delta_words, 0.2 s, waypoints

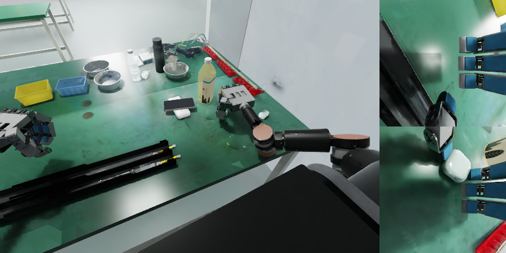R 161 600 659, -1 100 9, -33 8 -94, 36, tips -98 -61 139, -107 -123 140, -69 -121 128, -44 -138 125. L -480 491 368, 4 100 2, -42 0 91, 16, tips -100 71 132, -89 99 125, -62 112 121, -35 125 114. Base. Head -26 47. Camera 616, 0 73 68, 100 0 0

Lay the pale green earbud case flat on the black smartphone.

R tipaway 0 close 3t500500500i500500500m501502498r501502498 L right 0 open 1t500500500i500499500m500499499r500499499 E500500
